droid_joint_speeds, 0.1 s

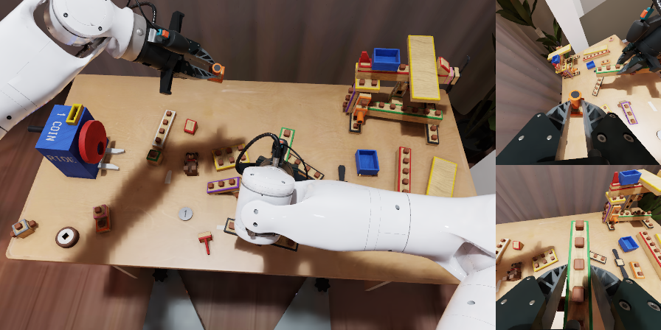R joints -12 -52 -7 -119 121 -8 -88, 454 -92 184, 67 -15 -73, -20 -98 1, 31. L joints 1 -50 -7 -68 -36 3 -61, 578 59 332, 24 -73 -64, -89 10 -44, 14. Camera 105 -46 829, 47 3 -88, 7 -100 0

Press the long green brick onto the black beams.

[0.78, -0.48, -0.98, 0.39, 0.39, -1.08, 0.03, 1.00, 0.00, 0.00, 0.00, 0.00, 0.00, 0.00, 0.00, 1.00]
